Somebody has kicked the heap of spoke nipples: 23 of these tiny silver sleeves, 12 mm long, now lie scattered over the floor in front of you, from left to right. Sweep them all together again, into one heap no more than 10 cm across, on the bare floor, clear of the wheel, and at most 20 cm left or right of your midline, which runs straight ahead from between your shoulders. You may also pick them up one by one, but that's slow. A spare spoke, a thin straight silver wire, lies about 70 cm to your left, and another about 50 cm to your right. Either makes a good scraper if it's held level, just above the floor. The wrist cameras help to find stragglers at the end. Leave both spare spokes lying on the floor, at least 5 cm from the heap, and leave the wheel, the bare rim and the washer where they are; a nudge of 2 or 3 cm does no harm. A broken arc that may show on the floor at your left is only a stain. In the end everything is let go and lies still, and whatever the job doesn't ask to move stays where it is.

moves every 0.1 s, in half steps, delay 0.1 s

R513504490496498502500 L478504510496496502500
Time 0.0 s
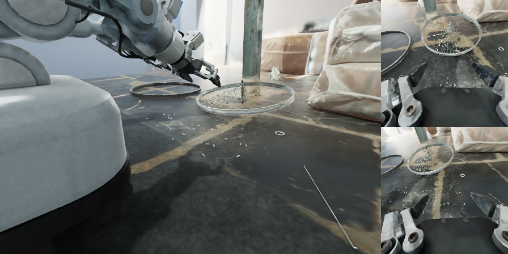C522 R514532402550559564577503437102e424455285 L473528503569555548557500418101e344480418

R524508481493494503500 L456510519494492505500
R540508471490492502500 L439514529491488509500e472484515
R543508470488492503500 L435512531488488508500e467480524
R545510469488492503500 L434510534491488509500
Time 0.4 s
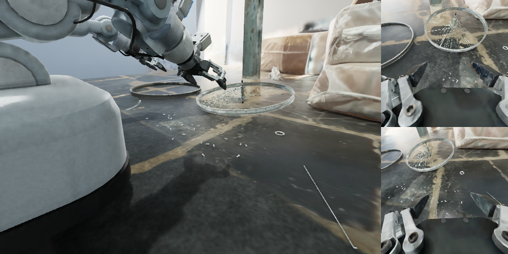C522 R518535398546564562580502440102e429455282 L464530506564560548562497421101e341478419

R547510468488492503494 L431512533491488509494
R547512464488492503494 L431514533491488509494e474482516
R549512463488492503495e568492476 L430514534491486509495e469478525
R533508476492496501500e553490481 L457508521494492507500
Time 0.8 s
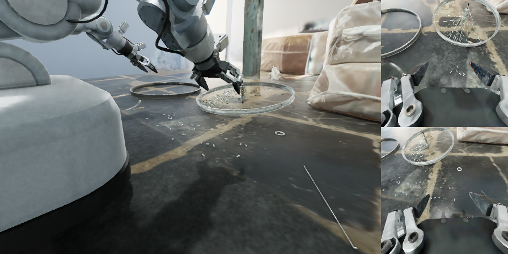C522 R526537392540570559583500445097e438456279 L451533513556567548569495427097e336475421

R533508476490494502500 L458508519494492505500
R535514471489492505500 L446510526490490507500
R551512462486492504500 L430514535489488509500e471476528
R533508476493496503500 L455508522494492505500e467472539
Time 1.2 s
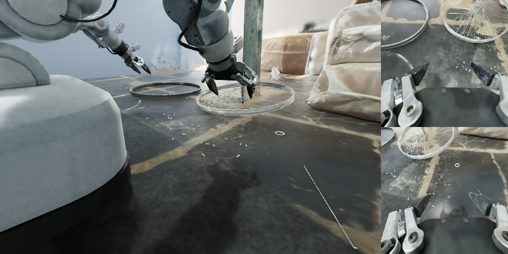C522 R532540386535575556586498449096e450454275 L441535517550573547573493433096e333473424

R534506478492496501495e557480486 L452510521496492506495
R537512470489492505495e574470480 L444516521490490507495
R548514461486490504500 L428518534489486509500e468466541
R531510475492496501500 L452510526494492507500e468464545
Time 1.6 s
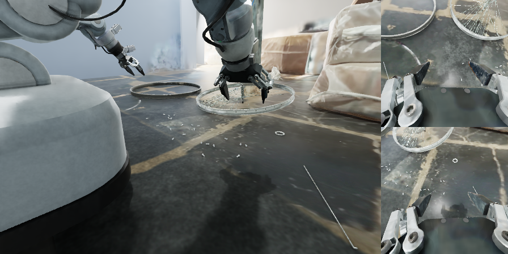C522 R539542381530580552588498453091e461450273 L431538522544577546578492438092e328468429

R533510476492496501500e555474491 L454510520494494507500
R537512470489492505500e575462491 L444514523491490509500
R552514459486490504500 L428516534491486509500e471460543
R529512476491494504500 L453510523494492507500
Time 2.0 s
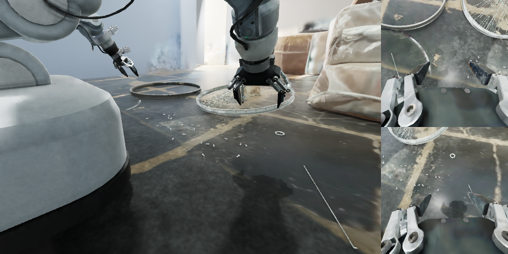C522 R546544375525584548591497458091e473444271 L421540527538582543583492444091e323462436

R531512475491496504494e555468500 L451512522494492507494
R534514472489492505494e571456501 L443514523490490507494e482466534
R550514460486490502500 L426514535489486509500e475452548
R528510474493496503500 L451510524495492509500
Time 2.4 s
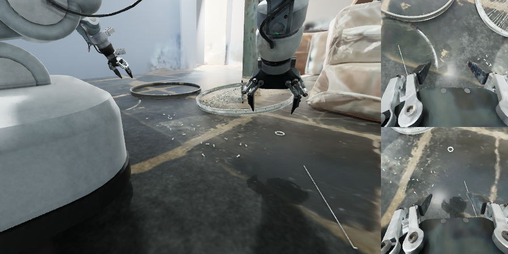C522 R552546370520588543593497463086e485438272 L410542531531586540587492451086e320456443

R528510474493496503500 L452512521494492507500
R535514469489492505500e565458513 L443514523490490507500e488464536
R551514462486492504500e577452521 L426514535489488509500e485454546
R534510472490496502500 L451510524494492507500
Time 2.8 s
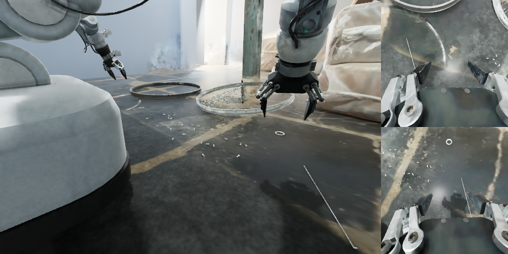C522 R558548364516591538594498467085e494433274 L400545536525590537590493457086e317450449

R528512474491496504495 L452512521494492507495
R533514470489492505495 L443514523490490507495e492460541
R553512461486492504500e543490523 L426514535489486509500e492448552
R534508474493496503500e531488517 L447510524495492509500
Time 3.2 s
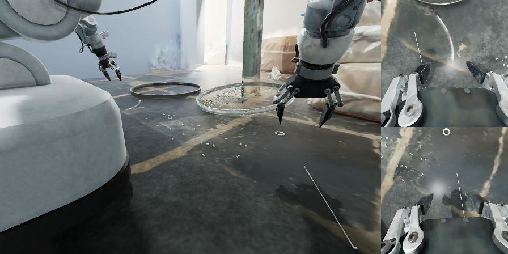C522 R565551359511594532596498472081e502430277 L390547541519593532593494463082e316444456

R534508474492496501500 L450512520494492507500
R535512469489492505500 L443514523490488507500e501460541
R547512464487492506500 L429514536489486509500e505448555
R534508478493498503500 L448508525495494509500
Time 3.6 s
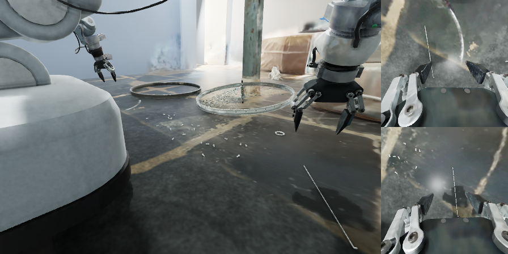C522 R571553352507596526598499478081e507431281 L380549546513595528595496470081e316437463

R527508482495498502495 L454514514494494507495
R521510482493496503495e518506516 L457514512492492506495e508462538
R527506482495496502500e518504516 L454510520494492505500e511450550
R521504484495496502500 L458506519494494507500
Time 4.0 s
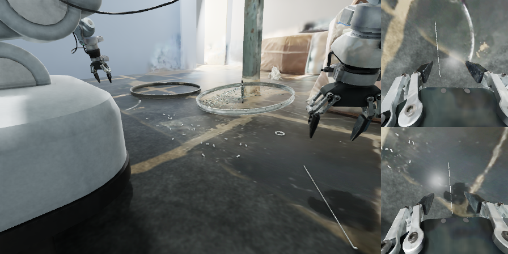C522 R576555348504598521598500480077e510434284 L371551550508597524597498476077e317431470

R518504486 L461512506494494505500
R508504494 L479506507e511466530
R508504494498498501500 L485502506499498503500e514456537
R506504495 L480504504498498505500
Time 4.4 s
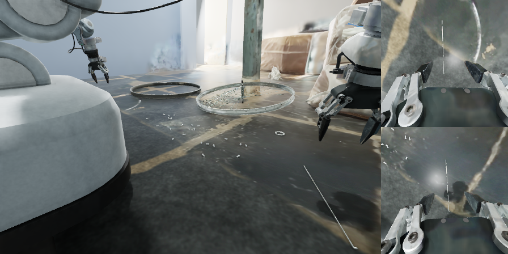C522 R579555346503598519598501482076e512435286 L366552552505598521598499479077e319425476

R509502496498498501500 L478508501
R508502492 L480506504496498502500e516466532
R507502497496500502500 L486502508496498502500e522456540
R506504495 L477504508
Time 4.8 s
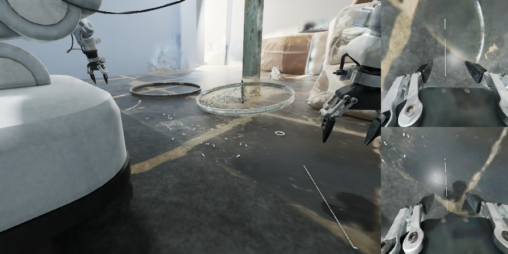C522 R581556345502598517599501483076e513435287 L364553553504598520598500480077e322419481

R504502500e510494507 L481506497
Re507490501 L490504498e507488510
R503500497 Le507490510
hold
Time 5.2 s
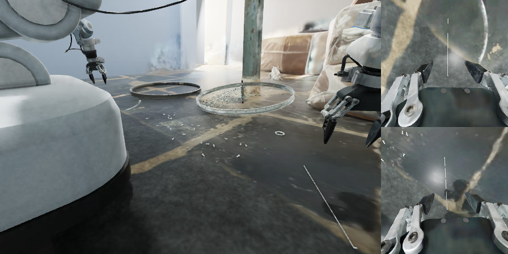C522 R581556344501599516599502483076e514435288 L362553554503598519598501481077e324416485

L497502497
L497502497
hold
hold
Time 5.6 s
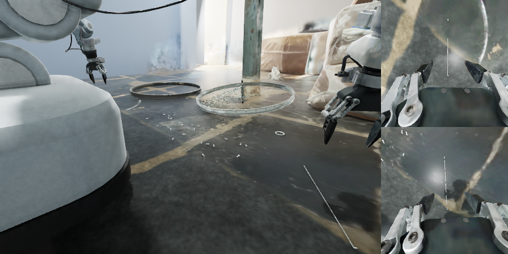C522 R581556344501599516599501483076e514436288 L362553554503598519598501481077e324416485

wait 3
R498520501496498502490 L502520505496498502490
R495540504492498501490 L504540509493500503490
R489562509490500502478 L499554522491502504478e520584500
R489570509488500503483 L508568523489498500483
R492562506490500502488 L516560521491496500488
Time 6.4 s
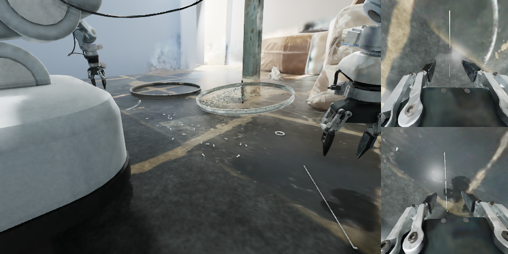C522 R581565345501599510599501484059e515442293 L361563554500599512598503479059e329424488

R494560505491500504480 L517554528494498501480
R495566502488500503483 L510558526492500501483
R492566506488502503488 L502562519488500503488e584524557
R495538502494502501500 L495532518495500504500
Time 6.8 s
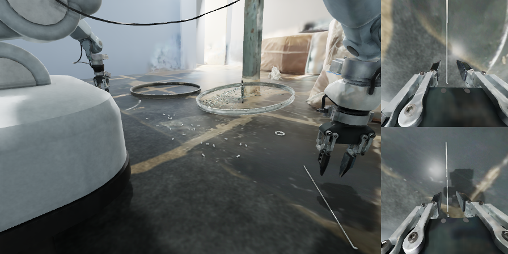C522 R579578346499600503599501484037e516450301 L364576556500600505598501480038e338437492

R499528498496500502494 L492522521500500504494
R501532497496500502495 L499530513498500501494
R495536504 L505534506
R496528502 L500526509
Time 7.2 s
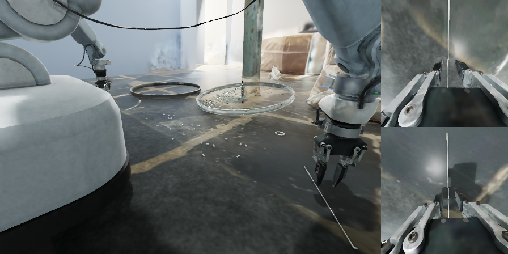C522 R579585346498600500599502484031e517455306 L364583558499600502598502480031e347441496

R499518498 L498514510
R499516498 L500512504e522506510
R500516500 L502512504e523504512
R498516501 L499514503
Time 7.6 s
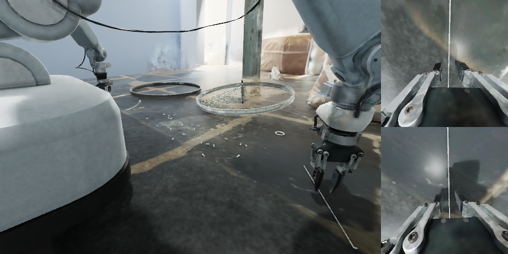C522 R579589346498600500599502484030e516457309 L364586559499600502598502480031e351444497

R500512500 L502510504
R498512501 L502510505
R500514500 L502512505
R498510501 L503508503
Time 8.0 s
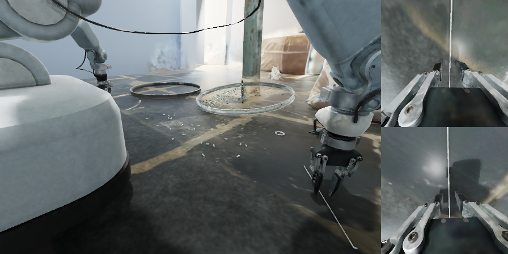C522 R579591346498600500599502484030e516459311 L363589559498600502598502480031e354445497

R500500500 L500500500
R500500500 L500500500
hold
hold
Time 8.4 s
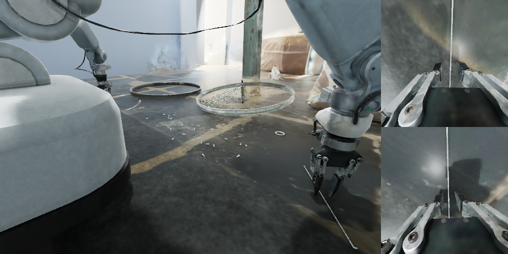C522 R580591346498600500599502484030e517459312 L363589559498600503598502480031e354446497

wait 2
R496504502
R498506501 L503502501
R498506501
R498506501
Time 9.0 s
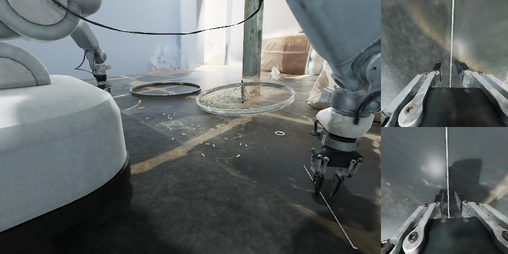C522 R580591346498600500599502484029e517459312 L363589559499600502598502480031e354446497

R498506501
R498506501
R496506502
R496506502
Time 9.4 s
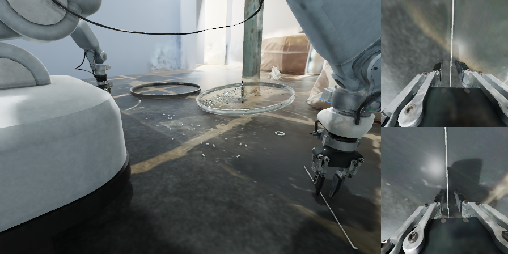C522 R580591346498600500599502484029e517459312 L363589559499600502598502480031e354446497

R496506500
R496506500
R496504502500500500479 L500500500501500502478
R496504502500500500479 L500500500501500502478
R496502500500500500485 L502502499500500500484
hold
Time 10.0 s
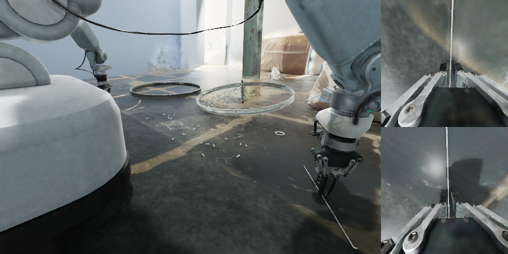C522 R580592347498600500599502484009e517459312 L363589559498600503598502480009e354446497

R499502498 L498502501
R499504498 L498504501e513496510
R499504498500500500493 L500504500500500500494e513496510
R499504498500500500493 L498502501501502502494
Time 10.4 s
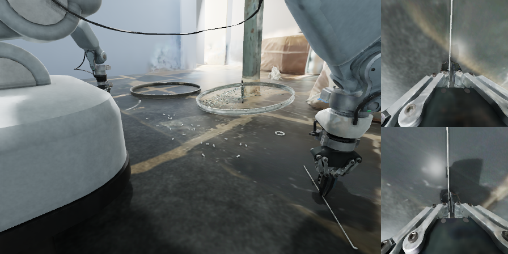C522 R579592347498600500599502484004e517459312 L363589559499600503598502481004e355446498

L500500500
hold
hold
hold
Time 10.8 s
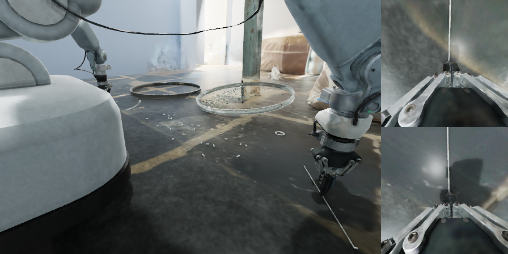C522 R579592347498600500599502484001e517459312 L363589559498600503598502480001e355444498

R501484497 L503478497
R499468498 L505456496
R494462507499504498500 L532458484499508498500
R487468521502508499500 L559476465497514499500
R486478524502508499500 L567490459497514497500
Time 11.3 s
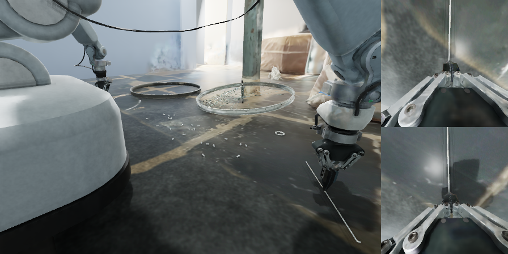C522 R578587347498600500598502481001e516457308 L364583558496600503597504477001e350438499

R485486524500512500500 L567494464498514496500
R477492528500516500500 L560494467501514497500
R472496536502518499500 L572498459499514498500
R471498537500518500500 L573498457499516498500e511490510
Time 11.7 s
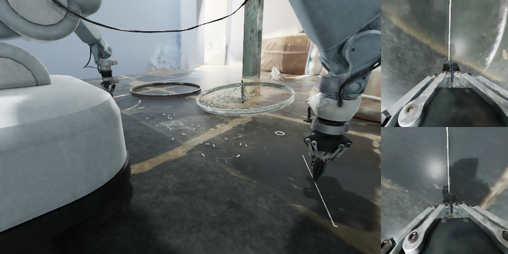C522 R574585353498600501596502471001e516455307 L376582550497600503595503468001e349435500

R476496519495518498500e577408525 L576498460499516498500e514492511
R471498513493520499500e558430527 L568498457499516498500
R469498518496518500500 L569498458499516498500
R471498528497516499499 L570500456499516498500
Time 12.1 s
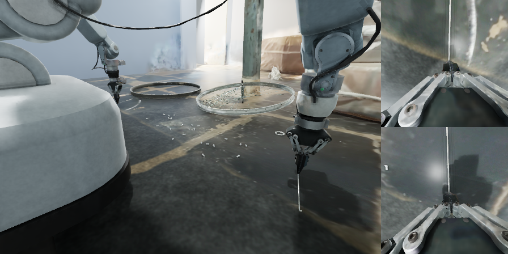C522 R569584360498600501590502457001e527442310 L390582543498600503591503458001e351435501

R472498530498516501499e520482520 L573500457499516498500
R472498535498516501499 L571498458499516498500
R472498536500518500499 L571498458499516498500
R470498535500518500499 L568498457497516499500
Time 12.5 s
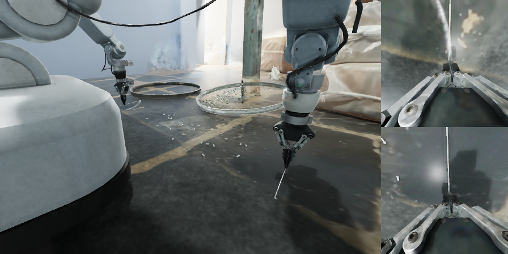C522 R563584366498600501583502445001e531439314 L403582535499600504586503448001e354436502

R472498535500518500499 L568498457497516499500
R471500537500518500499 L567498459499514498500e534506511
R471500537500518500499e508498518 L568498457500514500500e536506512
R470502535502518499499e512494521 L567498459500516500500
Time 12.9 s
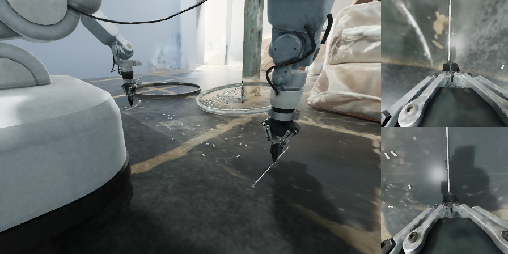C522 R558584373498600500575502433001e531441315 L416582526499600503580503440001e359439503

R476500530500516500499 L571498458499516498500
R476502526500516500499 L565498460499516498500
R474508536500510500499 L565502458499516498500
R467514539 L565504458500516500500e550512509
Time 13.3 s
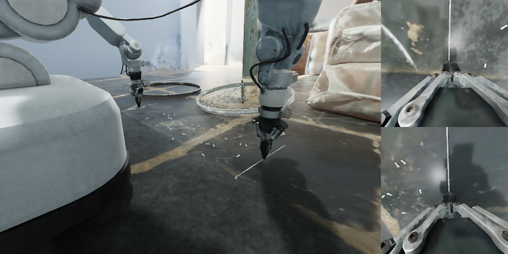C522 R553585378499600501566501425001e532441319 L429582518500600503573502431001e366442504

R468514541e511506535 L561506460498514501500e553508511
R476514530e513500534 L556510469500510500500
R483512521 L541516479
R487512515 L531518482
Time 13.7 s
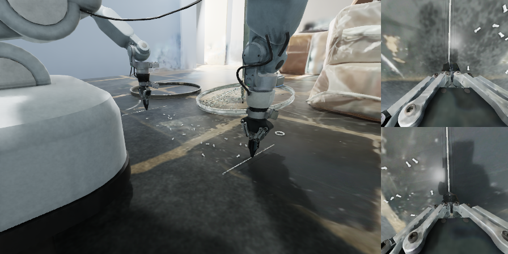C522 R547588386498600501566502425001e533443324 L441583511500600503567502425001e374445505

R490510513 L524514485
R492508506 L513510490e529494507
R495508502e511490519 L510510493e530490509
R498508501e512488521 L511510500
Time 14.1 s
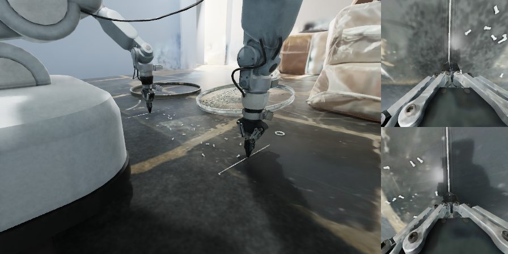C522 R545589388498600501566502425001e533444327 L445586507500600503567502426001e380447505

R502506504 L514510496
R500506504 L513508494
R497504503 L506506495
R498508501 L503510497e522492505
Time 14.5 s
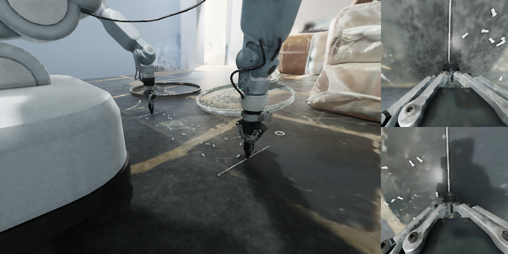C522 R545591389499600501566501425001e534443330 L448588507500600503567502425001e384447505

R499512498e507494516 L499514498e525492506
R499510498e509490520 L502510504
R502504499 L502504504
R501504497
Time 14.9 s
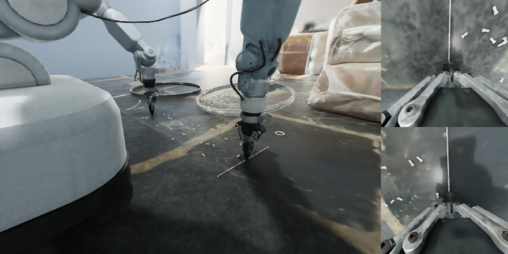C522 R545592389498600501566502425001e535443333 L448589506500600503567502425001e387447506

R501502497
R500502496
R498502496
R498502496
R501502497
R501502497
R499500498 L497500499
R497496499 L499496498
R481496517 L511498486
R466498537 L521498473
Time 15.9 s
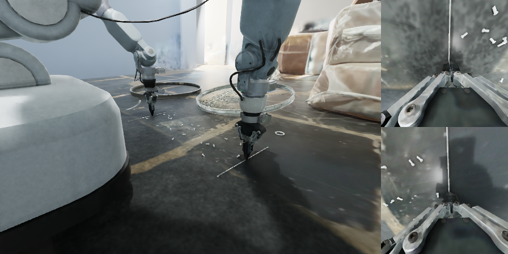C522 R544592389499600501566501425001e535443333 L448589506500600503567503426001e387447506

R454498558 L530498465e527500501
R449498562 L530498465e529500500
R464500542 L520498480
R463500540 L518498481
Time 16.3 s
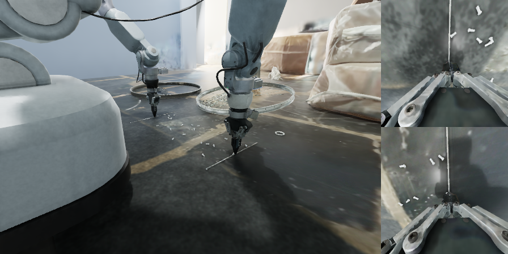C522 R536592399499600501566501425001e535445338 L453589500500600503567502426001e391447505

R459500547 L523498477
R461498546 L523498477
R463498545 L524498474
R461500546 L522500475
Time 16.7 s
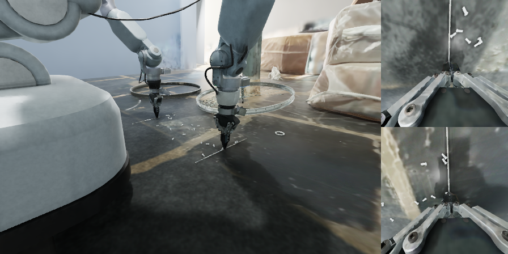C522 R529591407499600501566501425001e534448344 L456589497500600503567503425001e394448505

R462500543 L520500476e522498499
R464500542 L520498476e523498498
R461500546 L523498477
R465500544 L521498478
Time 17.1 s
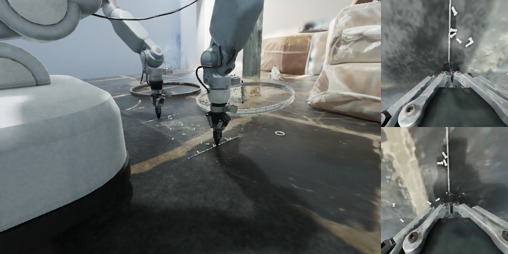C522 R522592415499600500566501425001e532451349 L460589492500600503567503426001e397449504

R464500542 L522498475
R465500544 L523498477
R464498542 L523498477
R466500541 L519500478
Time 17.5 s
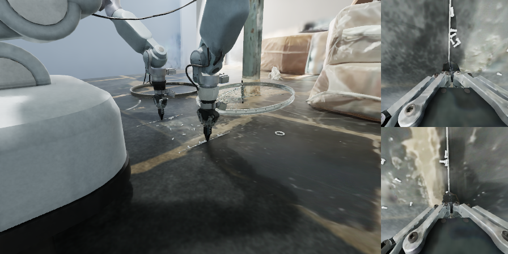C522 R514591425498600501566502425001e530455356 L464589487500600503566502425001e401450503

R465502544 L520500476
R462500543 L520500476
R464498542 L520500476
R466500546 L520500476
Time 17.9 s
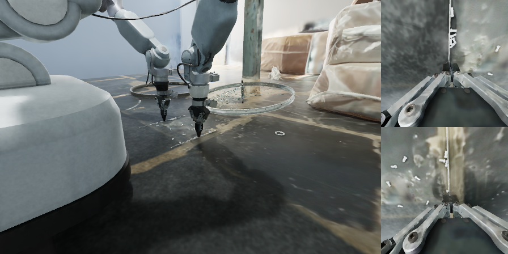C522 R507591433499600501566502425001e526458363 L467589483500600503566503425001e404452501

R467500543e475524522 L520500476
R473500534e478522514 L522498475
R476502526 L524500474
R490492502500496500499 L530500465
